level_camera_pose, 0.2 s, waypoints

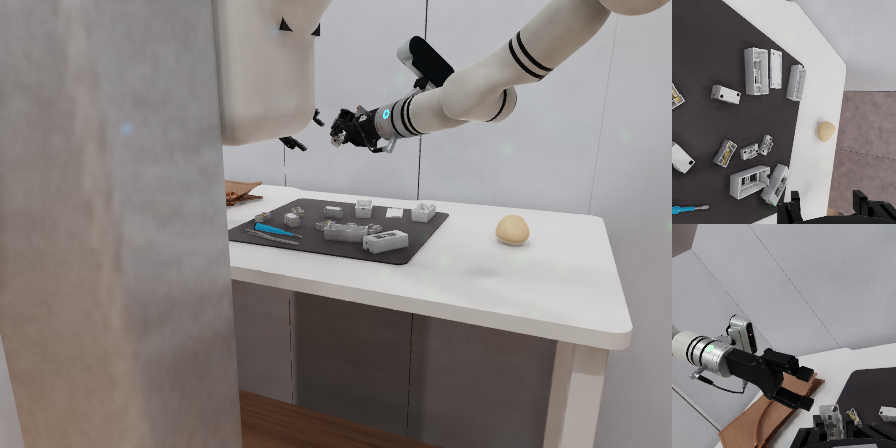R 9 91 891, -53 24 81, 75 57 32, 20. L -53 97 974, 77 59 -24, 59 -80 -8, 55. Camera 295, 0 28 96, 100 0 0
R502523473447524581575557532020 L487524493577559476559420492055

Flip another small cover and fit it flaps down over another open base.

R500519474444508583572554543008 L485520490583548470551414502056
